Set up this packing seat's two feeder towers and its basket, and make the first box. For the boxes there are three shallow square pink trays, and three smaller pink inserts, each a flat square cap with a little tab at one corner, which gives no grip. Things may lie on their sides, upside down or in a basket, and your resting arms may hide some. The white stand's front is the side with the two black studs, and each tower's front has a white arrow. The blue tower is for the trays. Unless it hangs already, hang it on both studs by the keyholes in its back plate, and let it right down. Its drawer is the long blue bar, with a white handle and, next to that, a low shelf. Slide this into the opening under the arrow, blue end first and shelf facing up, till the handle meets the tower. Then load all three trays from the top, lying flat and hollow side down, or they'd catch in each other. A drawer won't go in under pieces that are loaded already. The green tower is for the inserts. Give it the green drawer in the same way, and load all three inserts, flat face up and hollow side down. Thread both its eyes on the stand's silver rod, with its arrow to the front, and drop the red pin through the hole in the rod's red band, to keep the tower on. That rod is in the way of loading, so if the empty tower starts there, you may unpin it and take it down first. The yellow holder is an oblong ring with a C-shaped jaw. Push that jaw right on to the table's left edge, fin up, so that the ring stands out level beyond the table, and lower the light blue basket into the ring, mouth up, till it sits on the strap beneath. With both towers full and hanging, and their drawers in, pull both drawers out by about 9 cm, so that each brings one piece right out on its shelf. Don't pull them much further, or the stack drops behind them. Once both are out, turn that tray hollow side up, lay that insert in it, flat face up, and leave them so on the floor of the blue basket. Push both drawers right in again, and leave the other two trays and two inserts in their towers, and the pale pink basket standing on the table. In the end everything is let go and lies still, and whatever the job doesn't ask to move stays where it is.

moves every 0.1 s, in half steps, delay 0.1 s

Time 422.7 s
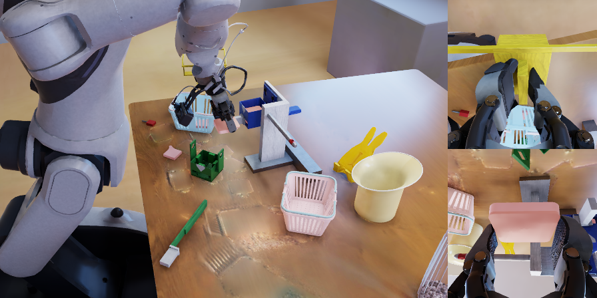C536 R507665509529595507470502595064e492555445 L479686635502600502599498513011e459551613

R554482609502494500490e470482603 L453598529496478502490
R570490603500492498490 L472594513496486502490
R578496596502494500490 L478578508498490500490
R566502581 L486544504
R551504565500498500490 L490516500
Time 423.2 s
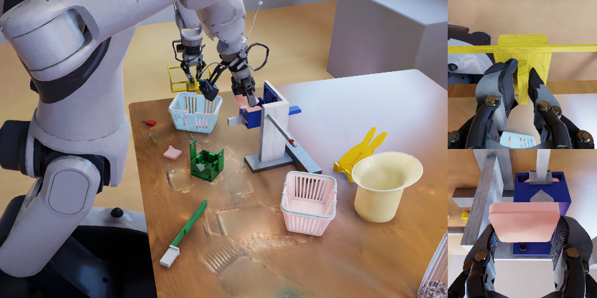C536 R522663534527596510466500594064e487556464 L471705639501600500597499524011e455566619

R525504536
R510502514e502516504 Le490500506
Re508510492 Le490500506
hold
hold
